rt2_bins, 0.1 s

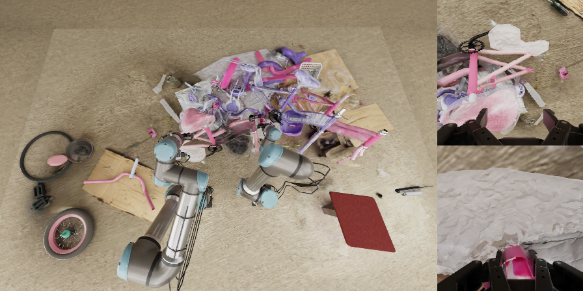R 578 -301 49, 57 -5 -82, 8 100 -1, 44. L 373 298 430, 50 2 -87, -4 100 0, 87. Camera 94 113 1248, 25 -3 -97, -3 -100 2

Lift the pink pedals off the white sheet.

0 126 128 131 128 128 128 242 128 128 128 128 128 128 2
